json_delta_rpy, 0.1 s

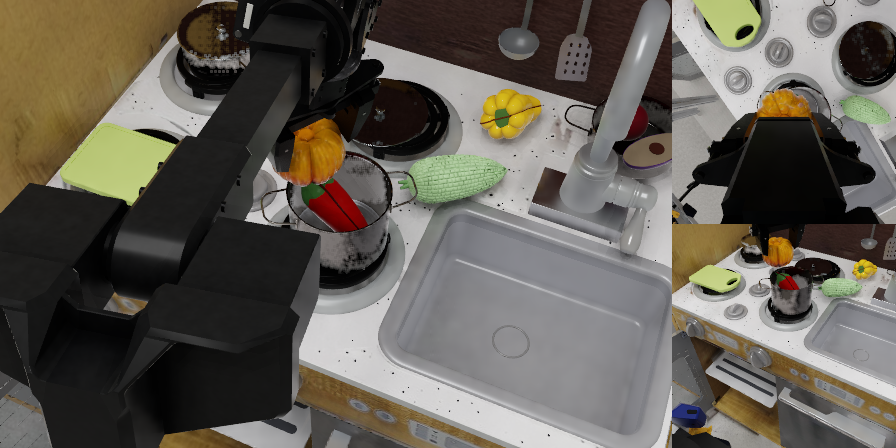R 368 100 226, 12 19 -98, 84 -54 0, 52. Camera -5 -86 672, 55 24 -80, 41 -91 0

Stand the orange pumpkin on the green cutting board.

{"arm": {"position": {"x": 1.3, "y": 28.9, "z": -3.7}, "rotation": {"roll": 0.3, "pitch": -0.2, "yaw": -0.1}, "grip": 0.83}}
